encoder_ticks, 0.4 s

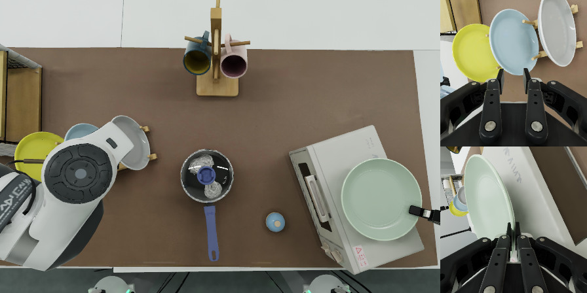R joints 11 -40 -48 -143 26 105 -16, 360 -494 255, 28 75 -59, -20 -56 -80, 7. L joints -20 -11 -9 -114 27 96 -28, 483 322 282, 9 47 -88, -1 -88 -47, 32. Camera 451 0 864, 12 -1 -99, 0 -100 1
2174,1597,1497,421,2343,3241,1868,7,1815,1923,1946,752,2355,3146,1729,32

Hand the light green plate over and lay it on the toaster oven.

2172,1601,1498,422,2344,3239,1865,0,1880,2050,2002,881,2308,3076,1666,32
